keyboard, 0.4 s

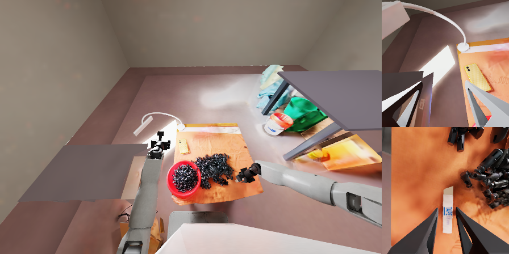R 398 925 221, -24 96 -12, -35 3 94, 36. L -228 714 447, -9 58 81, 99 15 0, 89. Base. Camera 938, 0 77 64, 100 0 0

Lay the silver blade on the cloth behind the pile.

R> d1 f1 s5 k1 q1 x36 B 0 0 -0.2
